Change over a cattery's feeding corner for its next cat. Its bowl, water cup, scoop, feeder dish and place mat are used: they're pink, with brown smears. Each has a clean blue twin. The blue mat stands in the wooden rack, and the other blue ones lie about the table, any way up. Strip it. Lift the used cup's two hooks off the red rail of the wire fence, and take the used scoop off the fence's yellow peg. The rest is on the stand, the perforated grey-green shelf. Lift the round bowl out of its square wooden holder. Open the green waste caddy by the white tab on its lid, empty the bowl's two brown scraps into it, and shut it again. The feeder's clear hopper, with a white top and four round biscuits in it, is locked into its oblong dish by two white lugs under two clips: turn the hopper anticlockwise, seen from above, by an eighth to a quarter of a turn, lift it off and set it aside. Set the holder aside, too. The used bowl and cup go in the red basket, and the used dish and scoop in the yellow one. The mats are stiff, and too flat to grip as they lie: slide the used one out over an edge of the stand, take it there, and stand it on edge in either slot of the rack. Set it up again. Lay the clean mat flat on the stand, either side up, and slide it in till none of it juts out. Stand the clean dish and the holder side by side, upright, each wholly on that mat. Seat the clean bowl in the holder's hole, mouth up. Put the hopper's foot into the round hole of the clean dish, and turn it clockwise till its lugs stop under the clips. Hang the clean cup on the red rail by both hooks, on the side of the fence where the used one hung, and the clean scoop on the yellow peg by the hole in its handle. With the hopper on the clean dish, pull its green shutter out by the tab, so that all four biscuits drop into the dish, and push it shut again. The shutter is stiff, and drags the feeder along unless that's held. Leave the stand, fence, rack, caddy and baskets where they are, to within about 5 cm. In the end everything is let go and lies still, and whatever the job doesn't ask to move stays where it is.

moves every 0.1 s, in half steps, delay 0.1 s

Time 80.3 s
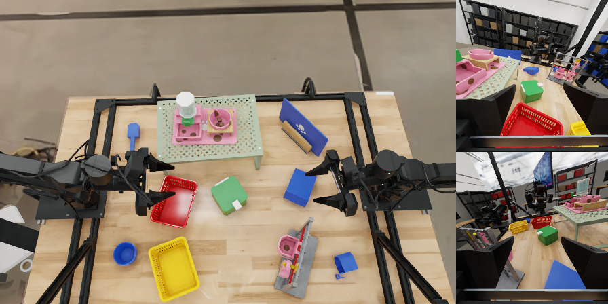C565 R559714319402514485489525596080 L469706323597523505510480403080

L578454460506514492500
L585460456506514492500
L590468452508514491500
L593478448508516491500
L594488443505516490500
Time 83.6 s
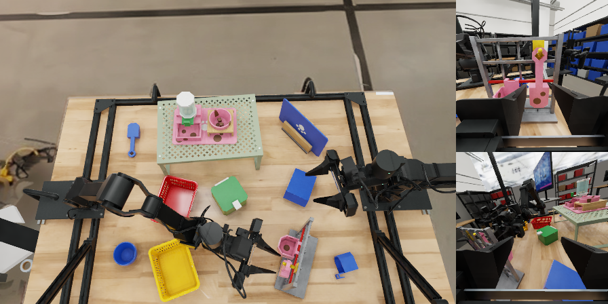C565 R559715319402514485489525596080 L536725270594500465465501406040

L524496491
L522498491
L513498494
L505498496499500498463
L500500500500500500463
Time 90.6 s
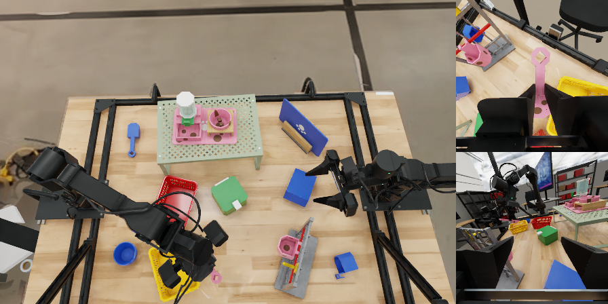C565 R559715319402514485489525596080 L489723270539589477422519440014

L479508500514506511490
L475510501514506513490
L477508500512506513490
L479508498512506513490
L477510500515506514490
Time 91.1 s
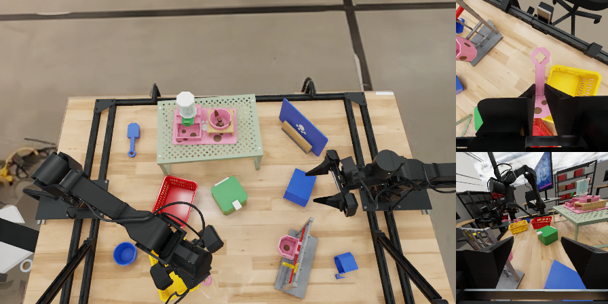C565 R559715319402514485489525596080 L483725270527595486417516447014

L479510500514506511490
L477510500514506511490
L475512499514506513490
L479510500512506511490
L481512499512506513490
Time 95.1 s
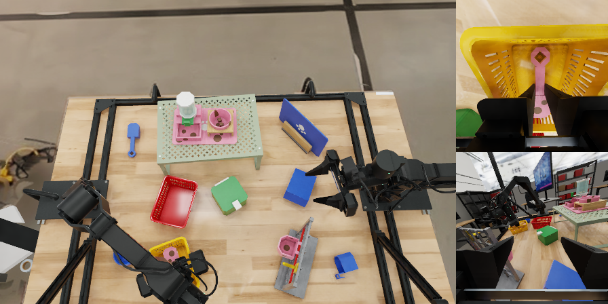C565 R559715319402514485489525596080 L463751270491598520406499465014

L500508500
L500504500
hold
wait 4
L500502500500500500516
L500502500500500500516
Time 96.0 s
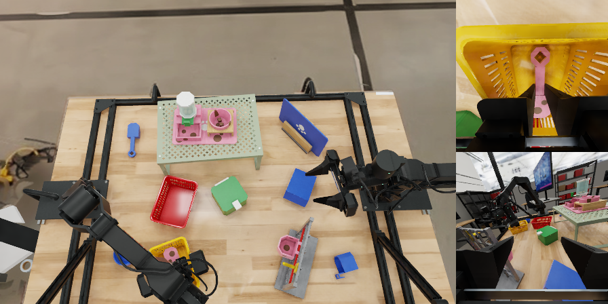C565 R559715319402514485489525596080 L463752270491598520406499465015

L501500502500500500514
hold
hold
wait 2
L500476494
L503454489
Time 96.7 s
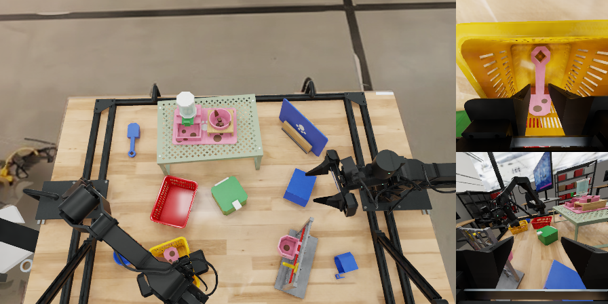C565 R559715319402514485489525596080 L463752270492598520406499465029

L505432488500500500505
L502422487500500500505
L501442489500500500525
L501468496500500500523
L499482498500500500532
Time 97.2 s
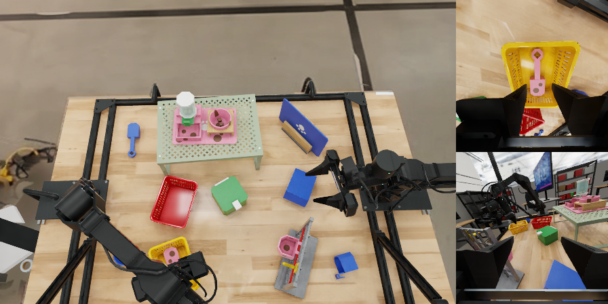C565 R559715319402514485489525596080 L464737267492598521406499466047

L496482499501500502520
L484462511501498502512
L473442521
L480460516
L492488507
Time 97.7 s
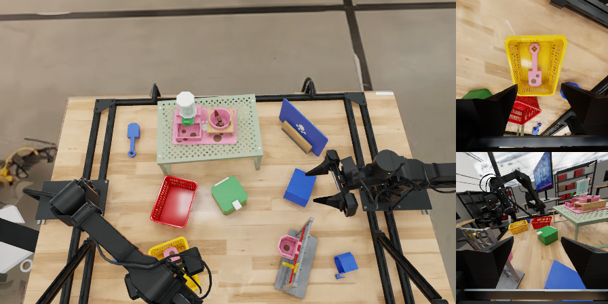C565 R559715319402514485489525596080 L462728269491598520406499465073

hold
hold
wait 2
L506504500499498498500
L520506496494494493500
L541510490488486489500
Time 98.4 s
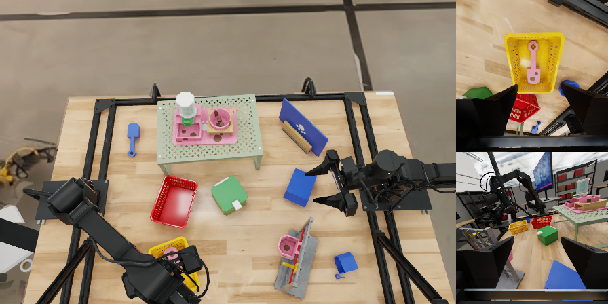C565 R559715319402514485489525596080 L462728269492598520407500464073

L563516488480478483500
L584516488475472478500
L600514491471468473500
L613510496468464470500
L624504503468464468500
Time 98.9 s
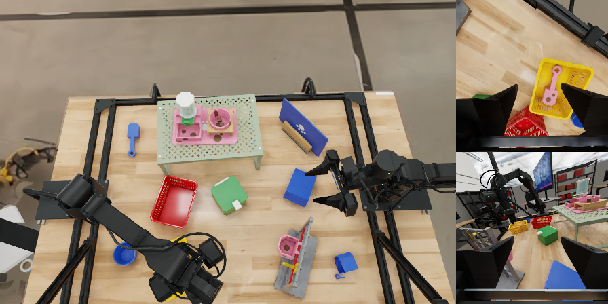C565 R559715319402514485489525596080 L481732266508600501417507444073

L631496513465462467500
L635484520465462465500
L632476532465464465500
L625470540466466464500
L614466546469470465500
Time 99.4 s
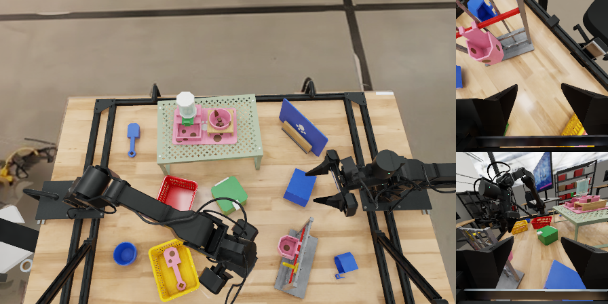C565 R559715319402514485489525596080 L514730272541589480443508418073

L601466552474474468500
L584466550478478473500
L565470543481482477500
L546474534487488483500
L527486519493492490500
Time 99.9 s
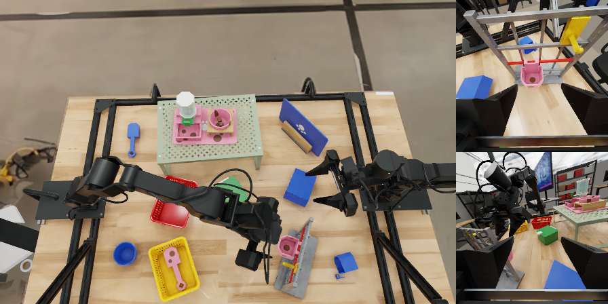C565 R559715319402514485489525596080 L536722284565572475463502407073

L511494507
hold
hold
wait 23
L499510498
L500520500
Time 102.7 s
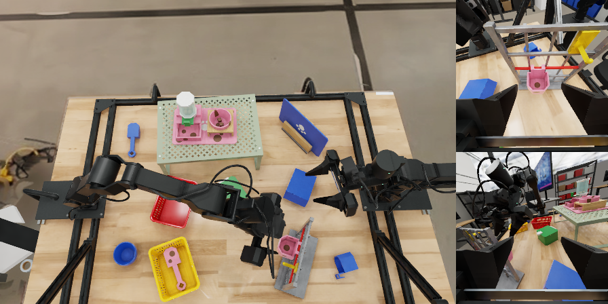C565 R559715319402514485489525596080 L539721285568569475465501406073

L505528496
L509528495
L508522498
L513516496
L519518492
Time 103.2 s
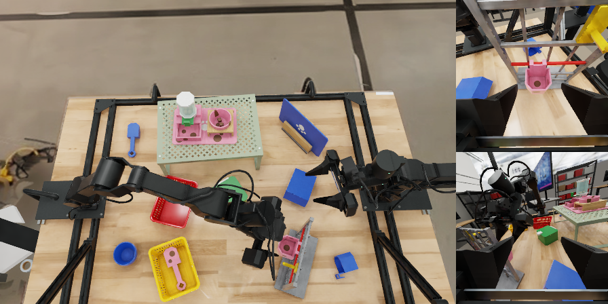C565 R559715319402514485489525596080 L540727285568569475465501406073

L519518492
L519516492
L519518492
L517518493
L517516493
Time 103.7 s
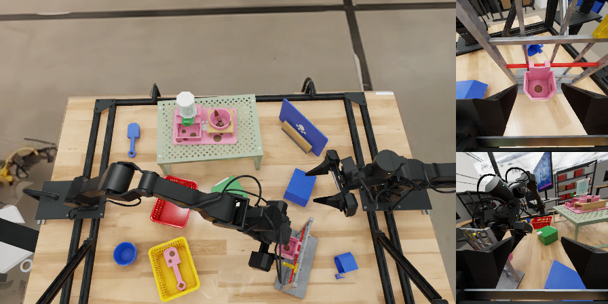C565 R559715319402514485489525596080 L544732283568569475465501406073

L519514494
L513510494500502500460
L503504497500502500460
L499500498500500500460
L500500500500500500460
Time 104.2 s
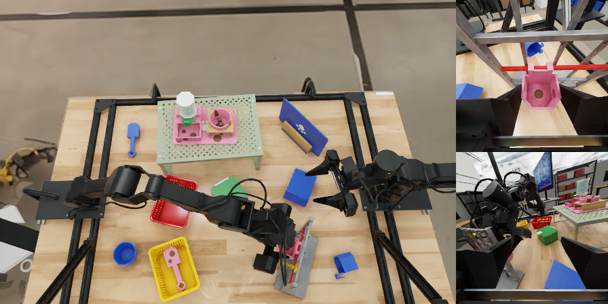C565 R559715319402514485489525596080 L547734282568569475465501406054

L500500500500500500460
L500502500500500500460
L499490498
L499480502
L496468501
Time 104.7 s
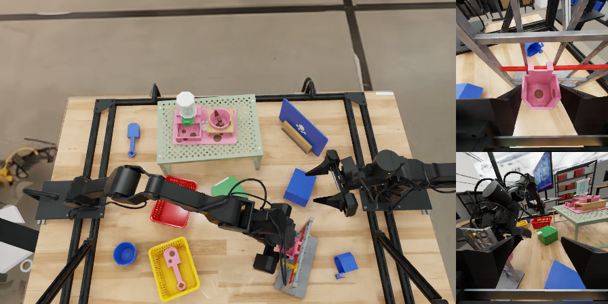C565 R559715319402514485489525596080 L547734282568569475465501406054

L494464502
L489476505
L485486505
L483494507
L487496504
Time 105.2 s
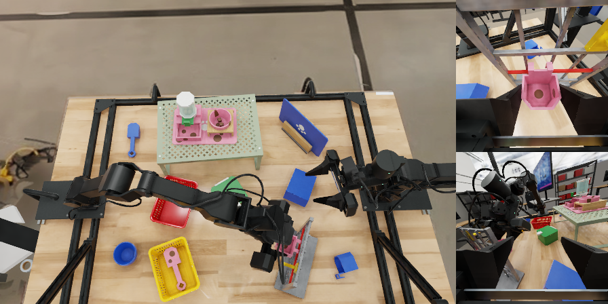C565 R559715319402514485489525596080 L544728283568569475465501406054

L491496505
L485488506
L478478511
L478478509
L481480508
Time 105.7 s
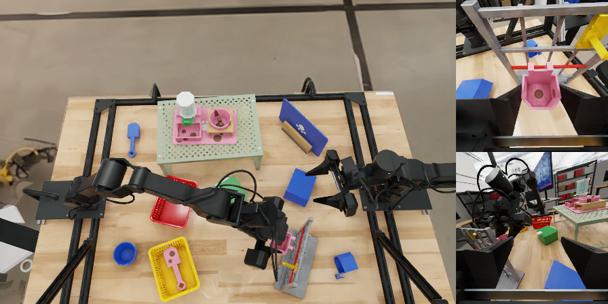C565 R559715319402514485489525596080 L540725285568569475465501406054

L489490505
L496494501
hold
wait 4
L498500501499498502490
L490504503497494505490
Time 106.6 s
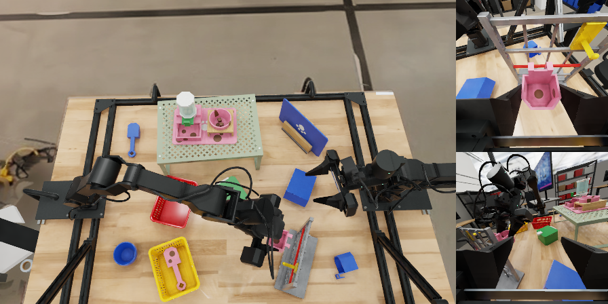C565 R559715319402514485489525596080 L538723285568569475465501406054

L479510508497486509490
L466514512496478514490
L456516521495470518490
L447516524494464521490
L438520531494458521490
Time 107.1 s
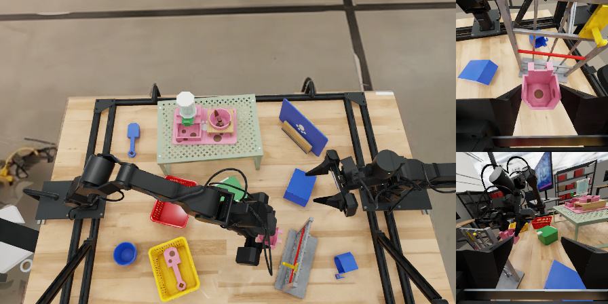C565 R559715319402514485489525596080 L532725288564575484481495402054

L429520534496454520490
L420520540497450520490
L413518544497446518490
L410516549500446515490
L405514551503444512490
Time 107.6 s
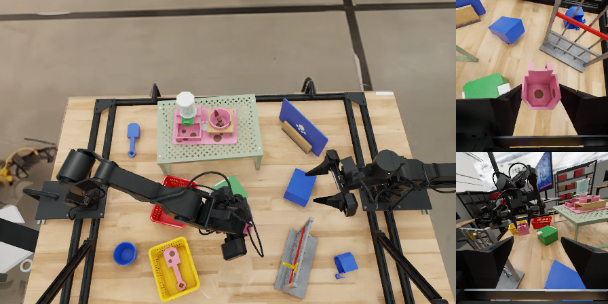C565 R559715319402514485489525596080 L513729298553584508524494403054

L403510554506444507490
L404506556507446504490
L406504557510448499490
L410500556512450497490
L414498555513454494490
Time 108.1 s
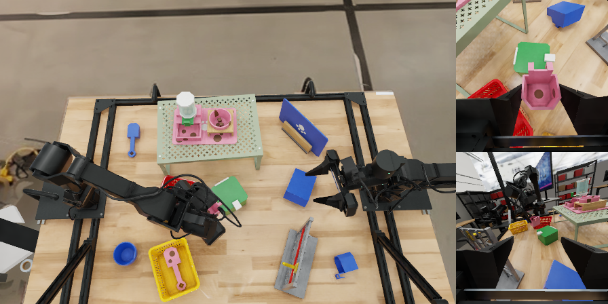C565 R559715319402514485489525596080 L490730312541584536565502424054

L421496550512460492490
L430492546513466488490
L439492541513470488490
L448492536511476488490
L460492528510480491490
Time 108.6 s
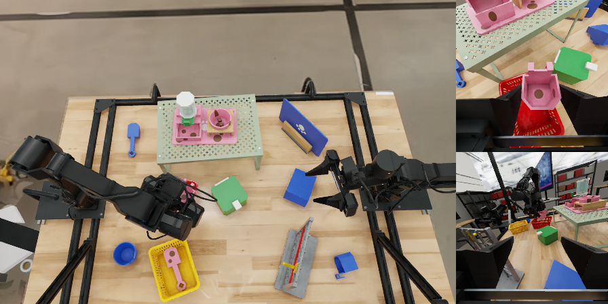C565 R559715319402514485489525596080 L473727324534575557585502447054

L471494521507486494490
L483496511505492494490
L493500504
hold
hold
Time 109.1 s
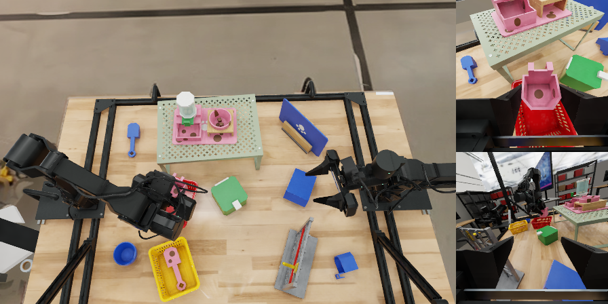C565 R559715319402514485489525596080 L468726327532570563589501454054

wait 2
L501506504
L504514505
L506522507
L506526505
L503522503
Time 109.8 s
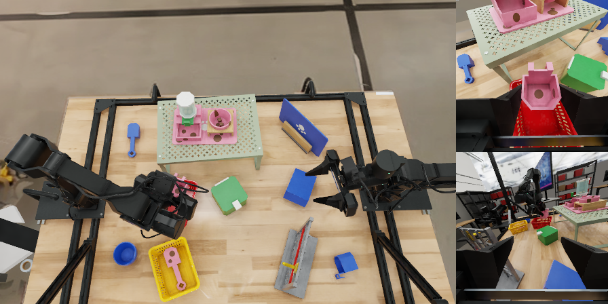C565 R559715319402514485489525596080 L468729328532570563589500454054

L502520501
L502522499
L500522500
L500514500
L498512501
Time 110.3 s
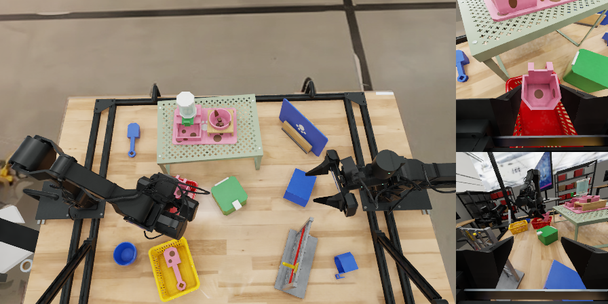C565 R559715319402514485489525596080 L468734329532570563589500454054

L500514500
L500516500
L502514499
L500512500
L499512498
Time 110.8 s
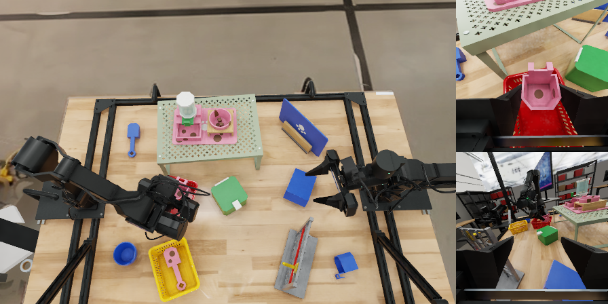C565 R559715319402514485489525596080 L468737329532570563589500454054

L500510500
L500510500
L500510500
L500512500
L501512502
